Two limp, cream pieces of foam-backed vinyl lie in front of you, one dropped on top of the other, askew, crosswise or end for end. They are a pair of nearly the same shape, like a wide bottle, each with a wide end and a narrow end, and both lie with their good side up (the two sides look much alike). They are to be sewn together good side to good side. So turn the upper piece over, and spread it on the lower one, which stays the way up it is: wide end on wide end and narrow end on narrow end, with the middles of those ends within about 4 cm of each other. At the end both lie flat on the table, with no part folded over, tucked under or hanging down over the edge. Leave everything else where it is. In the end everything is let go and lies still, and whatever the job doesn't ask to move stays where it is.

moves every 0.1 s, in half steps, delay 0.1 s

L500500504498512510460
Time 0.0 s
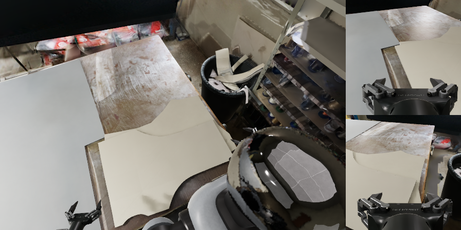C557 R585733378446557562576501565103e643692244 L405733296495557582600499507102e483703187

L502502512497524518460
L500504515495532524460
L501508513494536526469e441460480
L502508516492538529481e435452480
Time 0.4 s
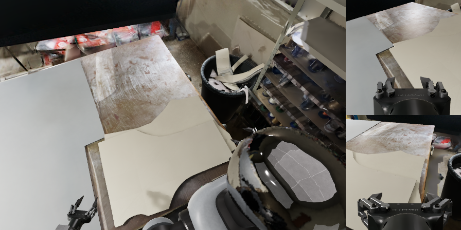C557 R585733378446557562576501565102e643692244 L406732299502558581598514488056e476700186

L502512516492540529491
L503510519493544532500
L501512520493546534500
L502514522494548536500e428450501
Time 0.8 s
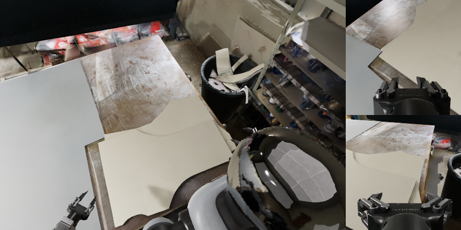C557 R585733378446557562576501565102e643692244 L406734302512564576583535457042e462692185

L500514522493548538500e428444501
L502520516489548537500
L502518520491550537500
L502520522494550536500
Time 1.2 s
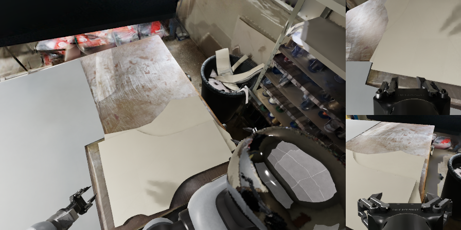C557 R585733378446557562576501565102e643692244 L406737307519572566550551430042e448683187

L503520525494550536500
L502522522491550537500e444464525
L503522525493550538500e446462526
L504524523493550538500
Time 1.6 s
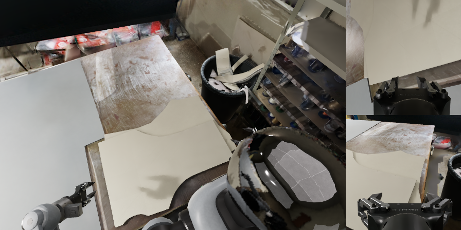C557 R585733378446557562576501565102e643692244 L406742311519581555505555417042e437677192

L508526523492552536500
L507524525492550536500
L505528524494550536500
L510528523495550534500e450434532
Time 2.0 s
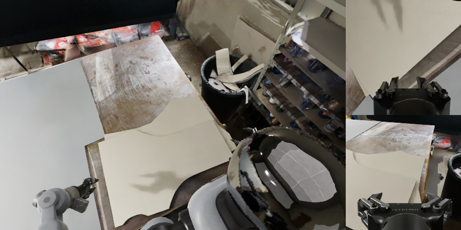C557 R585733378446557562576501565102e643692244 L405747316513589544459545421042e428671198

L510528523493548534500e445416538
L509532519491546533500
L509534515492542531500
L506528518494540530500
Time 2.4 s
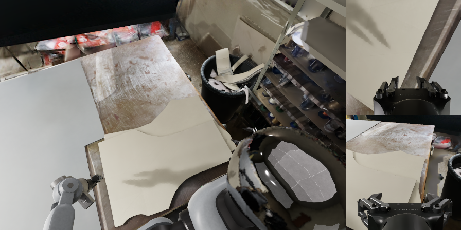C557 R585733378446557562576501565102e643692244 L405753320503593536425526439042e418658206

L508526516496538526500e461422558
L508526512495534524500e464424561
L508524512494532521500
L508514507497516512500
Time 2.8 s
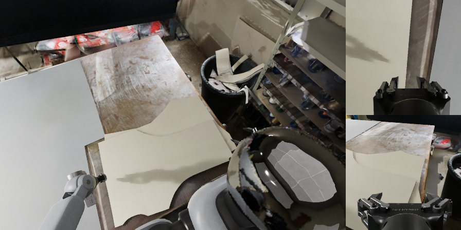C557 R585733378446557562576501565102e643692244 L405759324493594533408507461042e412645216

L503504503
L505504498e498492506
hold
hold
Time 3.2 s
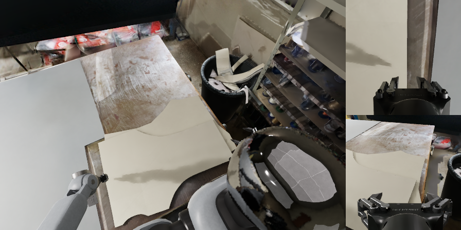C557 R585733378446557562576501565102e643692244 L405760324491594533407504465042e410643220

hold
hold
hold
hold
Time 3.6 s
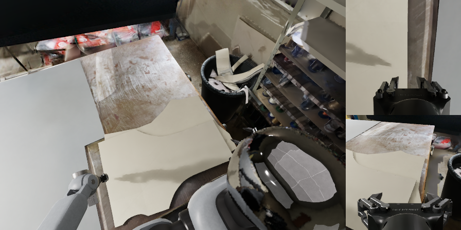C557 R585733378446557562576501565102e643692244 L406760325491594533407504465042e410643220

hold
hold
hold
L500518500506500500500
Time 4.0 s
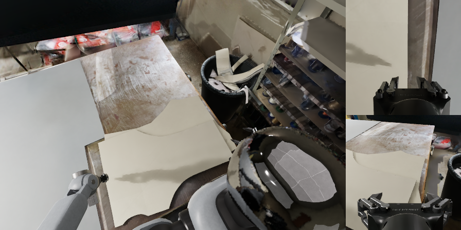C557 R585733378446557562576501565102e643692244 L406760324491594533406504465042e410643220

L502532501510500502500
L503538488507500503500
L499528493507500503500
L500524496
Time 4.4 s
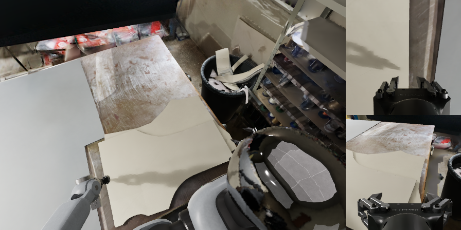C557 R585733378446557562576501565102e643692244 L406765325490591540406505465042e410643221

L498520495504500502500
L497514497
L497516492
L495514496
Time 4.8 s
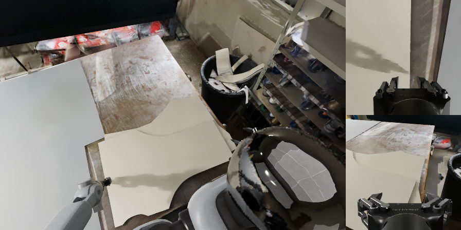C557 R585733378446557562576501565102e643692244 L407768325490590542406505466042e409642222

L494514498
L497514497
L495510496
L495506496497500501460
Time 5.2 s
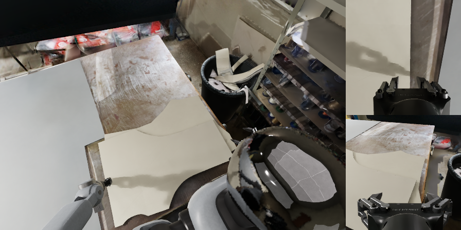C557 R585733378446557562576501565102e643692244 L407770325490590542406505466042e408640226

L495502496499500502460
L496500498500500500470
L497502497500498500490
L496502498500498500491
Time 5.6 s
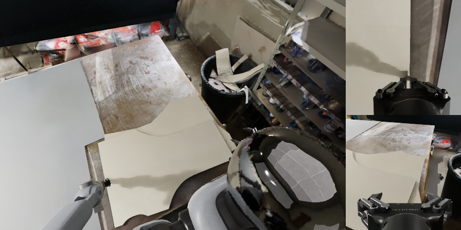C557 R585733378446557562576501565102e643692244 L407771325489590542406505466009e408640226

L498500499500500500491
L498500499500500500491
hold
hold
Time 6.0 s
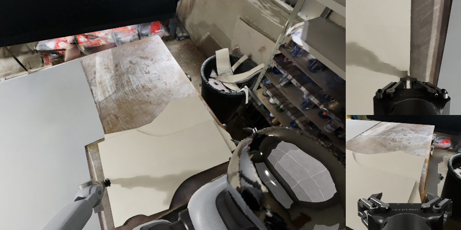C557 R585733378446557562576501565102e643692244 L407771325490590542406505466009e408640226

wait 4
L492476499497500507491
L484450496495500513491
L490430503497500512491
L491424505499500513491
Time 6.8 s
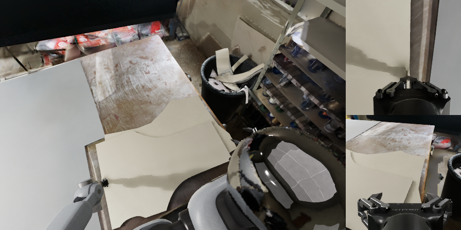C557 R585733378446557562576501565102e643692244 L403765322483591538406498465009e411644219

L480418502498500514491
L470416500498502514491
L455416494498502514491
L446416489498500514491e508468480
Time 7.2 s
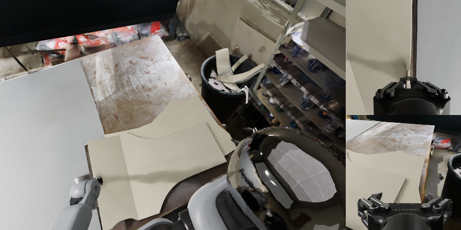C557 R585733378446557562576501565102e643692244 L397750320474590535407487465009e417653207

L439436486499500513491
L441454486499502508491
L445470482498500506491
L445496482499500502491
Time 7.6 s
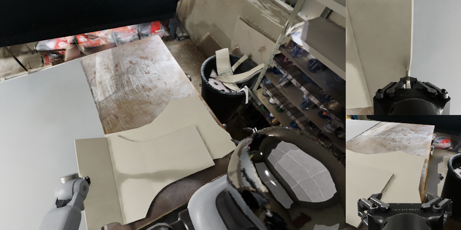C557 R585733378446557562576501565102e643692244 L386739317468589534408480466009e419646203

L441520480502500496491
L453520483
L469536487502498494491
L478556495505500489491e495512507
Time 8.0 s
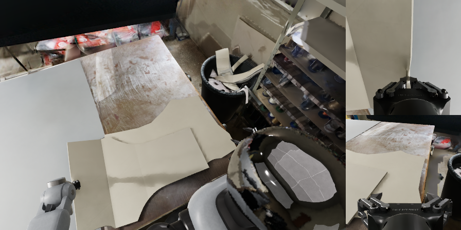C557 R585733378446557562576501565102e643692244 L376742314470589535408482466009e419644203

L477560488503498488491e494512510
L484560491503500488491
L487560495505500489491
L490554494503500488491
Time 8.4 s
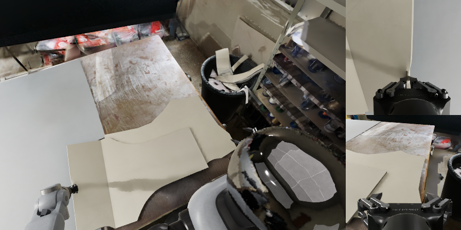C557 R585733378446557562576501565102e643692244 L372753312477590538407491465009e417645205

L496536494501500492491
L498528499500500494491
L502528501500500494491
L500526500502500494491
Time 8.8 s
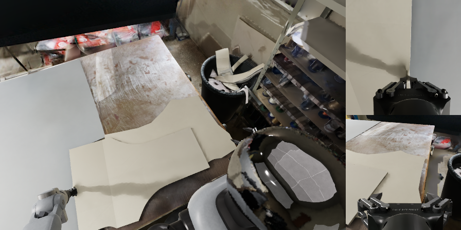C557 R585733378446557562576501565102e643692244 L370761311481590539407496465009e415644209

L502522501502502494491
L504518502
L503516499500500496491e498508506
L504514500e498508504
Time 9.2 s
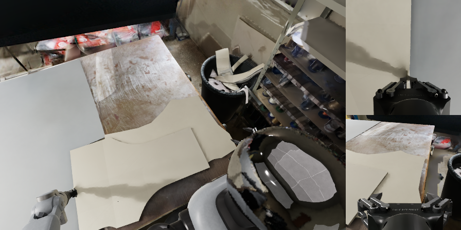C557 R585733378446557562576501565102e643692244 L369765311484590540406499465009e414644211

L502512501
L501510503502502496491
L501510503
L502506501
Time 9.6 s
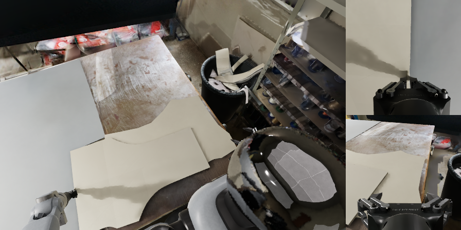C557 R585733378446557562576501565102e643692244 L369767311486590541406501465009e414645212

L504502502
L504502502
L504502502
L504502502
L504500502
L504500502
L504500502
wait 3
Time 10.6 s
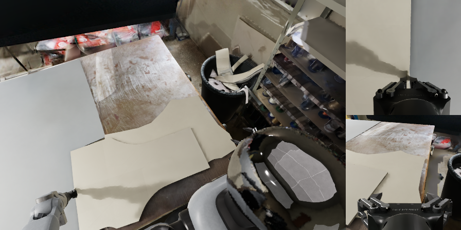C557 R585733378446557562576501565102e643692244 L369768311486590541406501465009e413645213

hold
hold
hold
hold
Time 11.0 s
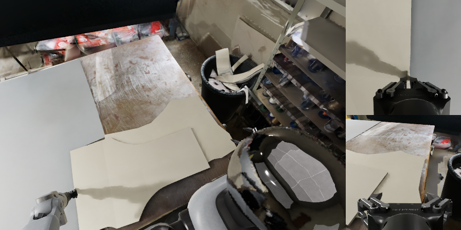C557 R585733378446557562576501565102e643692244 L369768311486590541406501465009e413645213

hold
L500500500500500500533
L500500500500500500533
L500500500500498500527
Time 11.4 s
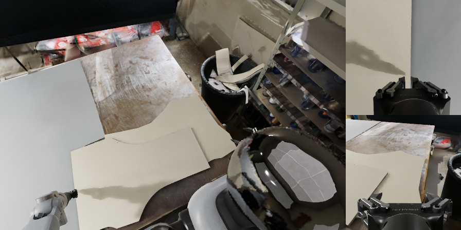C557 R585733378446557562576501565102e643692244 L370768311487590541406502466023e413645213

L498500499500498500510
hold
hold
hold
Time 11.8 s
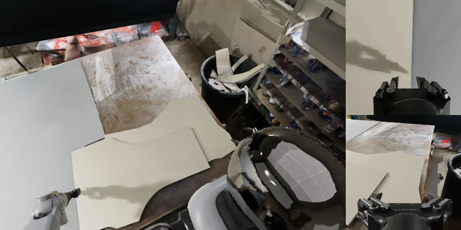C557 R585733378446557562576501565102e643692244 L370768311487590541406502465042e413645213

hold
R522500509 L506478502
R545500516 L515454506
R566500525e537478520 L540448525
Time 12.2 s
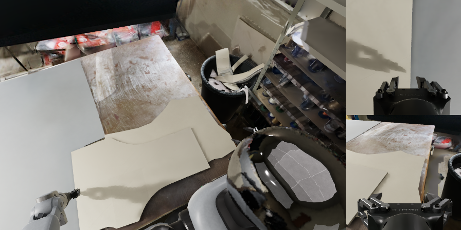C557 R588733379446557561575501566102e644692245 L370766310486591539407501465042e414645211

R568498528e543472522 L557456534
R550504516 L546474525
R544502514 L546480525503502497500
R549500518 L557484525
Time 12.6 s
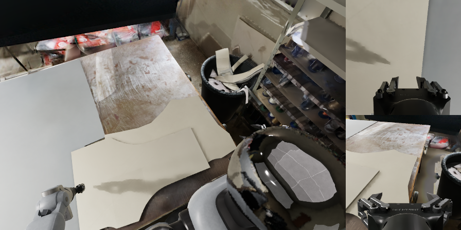C557 R598733383446557562575501566102e650688249 L379759315486591540406502465042e416646208

R558500522e531476519 L565482531
R558500522e533472520 L567486532502502496500
R561504521 L571488533
R563502521 L573490534
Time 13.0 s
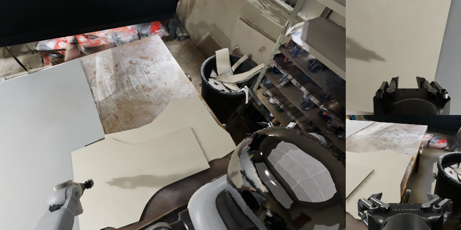C557 R609732387446557562575501566102e655685252 L390756320487591540407503464042e416646208

R562500523 L575494533
R562500523 L576496531502502496500
R561498525e524482525 L577498529
R539498516e519482517 L547498517
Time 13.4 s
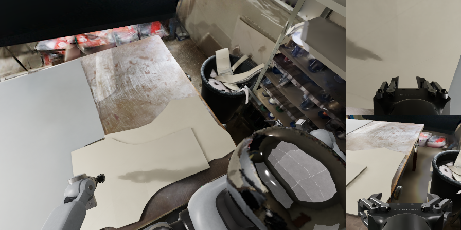C557 R621732391446557561575501566102e659683256 L404755326488590541407504464042e413645213

R538500513 L551500519
R545500516 L560500522
R556498521 L579498528500502496500
R537498515 L550500516
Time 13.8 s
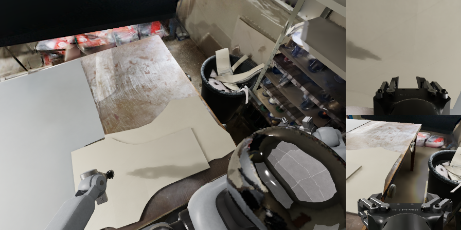C557 R629732394446558561575501566102e662681260 L415755330489591541407505464042e411644219

R533498516 L547500517
R536496517 L559502520
R548496520 L577498527
R533496514 L550500514499502497500
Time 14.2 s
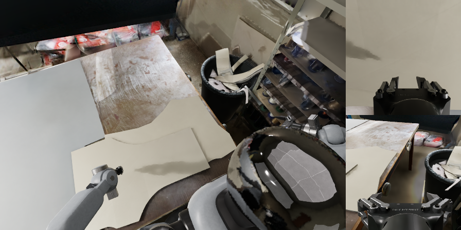C557 R636732397446558561575501566102e664680263 L425755335489591541407505464042e408643228

R527498513 L550500514
R529496514 L558500522
R536496517 L577498527500502496500
R525496512 L549498518
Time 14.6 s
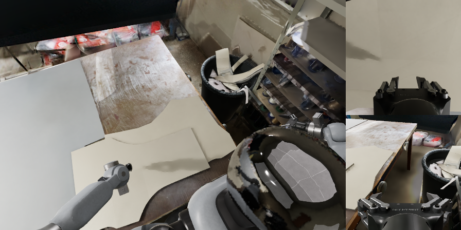C557 R643732399446558561575501566102e666679266 L437755339491591540407506464042e406641239

R510496506 L546496519
R501496503 L560498522
R501496503 L575496528502502496500
R501496503 L548498515
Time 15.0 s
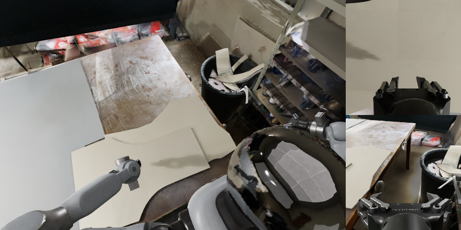C557 R645732400446558561576501565102e667679268 L448755343492591540407507464042e405641252

L545496516e505486561
L560498522e510484582
L572498525
L546500515
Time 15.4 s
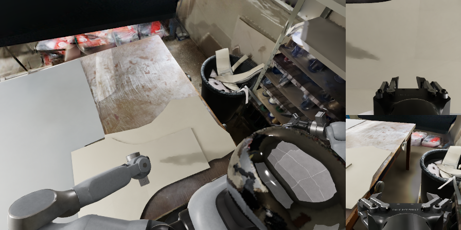C557 R645732400446557562576501565102e667679268 L459755348492591540407508464042e406639266

L548498515500502496500
L561498521e522490572
L570496529e530488590
L540498519
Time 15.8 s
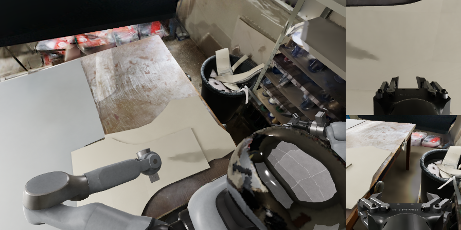C557 R645732400446557562576501565102e667679268 L471755351495591540407510465042e410640279

L541498517
L556500523501498498500
L573498528e540494577
L541498517e530484553
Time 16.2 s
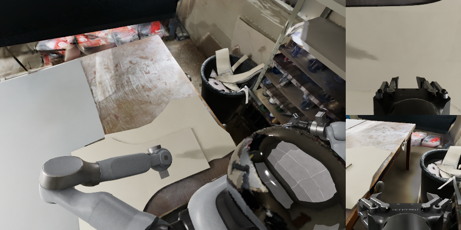C557 R645732400446557562576501565102e667679268 L482755355495591540407510465042e415640292

L540498519
L552502521499498497500
L571498527
L541498521e537488546
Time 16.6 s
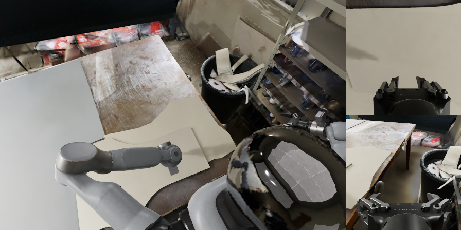C557 R645732400446557562576501565102e667679268 L492755359496592540407511465042e423640304

L544502518e543484548
L551504523
L567504525501500498500
L544502518
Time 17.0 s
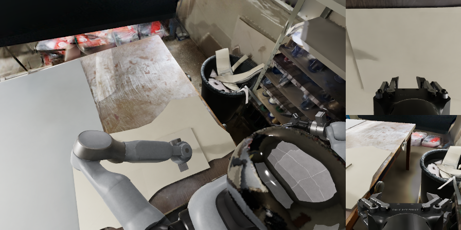C557 R645732400446557562576501565102e667679268 L503756363496592540407512465042e432640314

L543504517e537500530
L556506521499498497500e551504540
L568504528
L541502521
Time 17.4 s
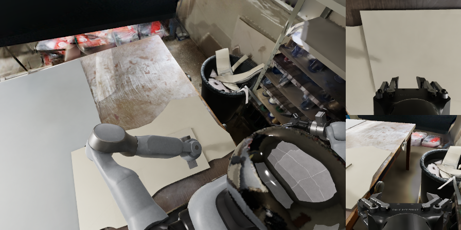C557 R645732400446557562576501565102e667679268 L515757366498592540407513465042e441641322

L544504518
L556506521501498498500
L568504524
L543504517
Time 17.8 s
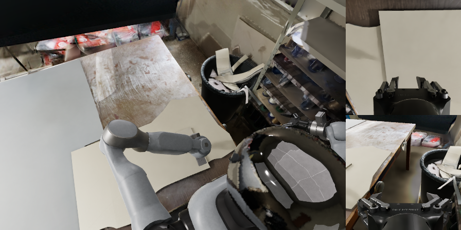C557 R645732400446557562576501565102e667679268 L526758370498591540407514465042e450645327

L535502514
L533502514499498497500
L536502513
L528502511
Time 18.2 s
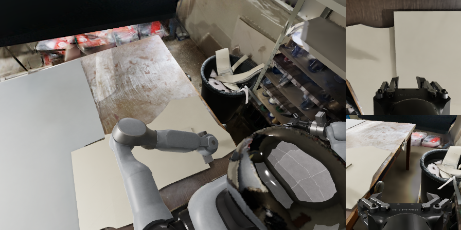C557 R645732400446557562576501565102e667679268 L533759373499592540407514465042e457647331

L523502507
L517500507
L515500506
L514500503
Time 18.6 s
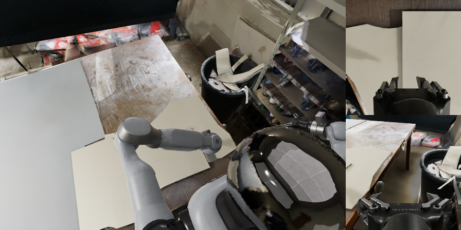C557 R645732400446557562576501565102e667679268 L538759375499591540407515465042e460649332

L512500503
L512500503
L514500503
L512500503
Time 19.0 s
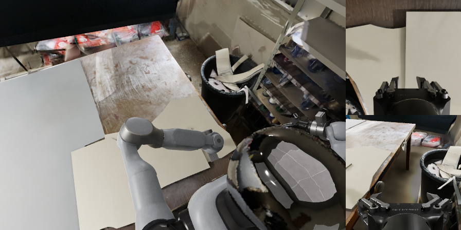C557 R645732400446557562576501565102e667679268 L539759375499592540408514465042e462650333

L507498503
L503498503
hold
hold
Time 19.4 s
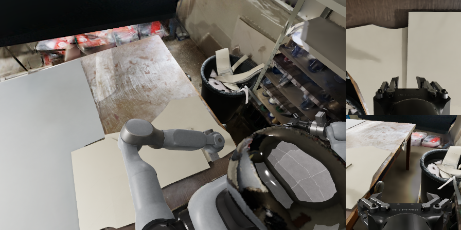C557 R645732400446557562576501565102e667679268 L540759375499592540408515465042e462652332

hold
L500516500501500498500
L500532500
L493538497
L493530501500500500500
L497522501
